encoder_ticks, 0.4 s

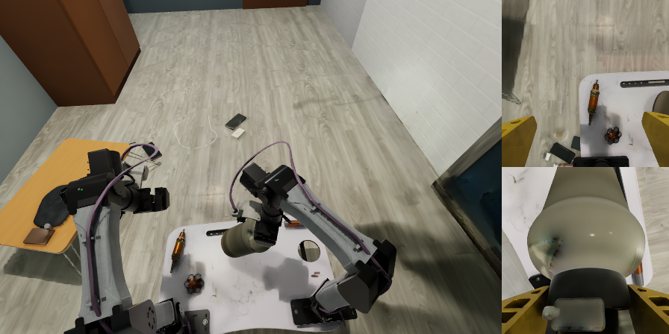R joints 37 85 90 -91 -4 -35, 195 -69 222, 1 9 -100, 95 -31 -2, 64. L joints 13 78 97 -84 7 10, 276 273 296, 43 -2 -90, 1 -100 2, 94. Camera -92 -10 881, 62 -4 -78, -9 -100 -2
2470,3018,3069,1014,2001,1650,64,2194,2940,3150,1096,2123,2166,94

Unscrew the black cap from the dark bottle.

2471,3005,3089,1008,1993,1645,23,2194,2940,3150,1096,2123,2166,94
